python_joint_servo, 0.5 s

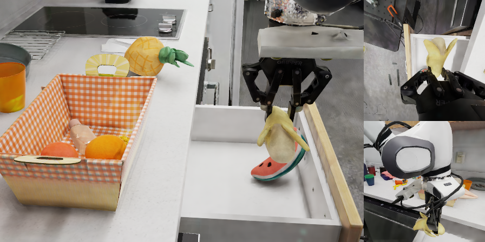R joints 8 -5 -41 -146 -7 145 44, 389 -248 257, 3 -4 -100, 94 33 2, 32. Camera 299 403 607, 32 -81 -49, -93 -37 0
arm.servo_j([0.140, -0.091, -0.715, -2.554, -0.128, 2.528, 0.762])
arm.gripper.move(0.032)

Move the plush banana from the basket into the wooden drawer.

arm.servo_j([-0.085, 0.400, -0.422, -2.513, 0.505, 2.898, 0.274])
arm.gripper.move(0.000)
